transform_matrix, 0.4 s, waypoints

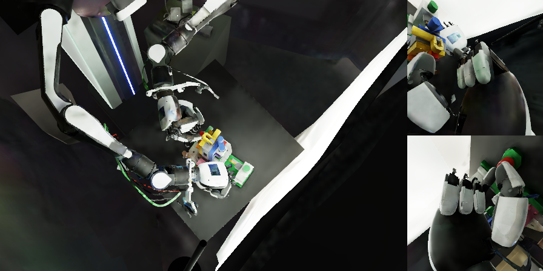R 612 -124 37, 1 25 -97, -54 -81 -21, 0, tips 38 85 65, 38 60 70, 22 74 5, 36 74 -9, 47 74 -25. L 461 -63 218, 51 6 -86, 61 -73 31, 38, tips 43 -104 76, 42 -39 78, 28 -73 16, 41 -70 3, 56 -67 -11. Camera 691 -271 1244, -19 19 -96, 70 71 0
right matrix: 0.840 -0.543 0.008 0.612 -0.528 -0.812 0.251 -0.124 -0.130 -0.215 -0.968 0.037; gripper: 0.000; thumb: 0.038 0.085 0.065; index: 0.038 0.060 0.070; middle: 0.022 0.074 0.005; ring: 0.036 0.074 -0.009; little: 0.047 0.074 -0.025
left matrix: 0.605 0.609 0.514 0.461 0.681 -0.729 0.062 -0.063 0.413 0.312 -0.856 0.218; gripper: 0.038; thumb: 0.043 -0.104 0.076; index: 0.042 -0.039 0.078; middle: 0.028 -0.073 0.016; ring: 0.041 -0.070 0.003; little: 0.056 -0.067 -0.011

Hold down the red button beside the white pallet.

right matrix: 0.837 -0.547 0.013 0.613 -0.531 -0.807 0.259 -0.122 -0.131 -0.224 -0.966 0.040
left matrix: 0.678 0.394 0.621 0.434 0.305 -0.919 0.250 -0.116 0.669 0.020 -0.743 0.143; gripper: 0.036; index: 0.042 -0.040 0.078
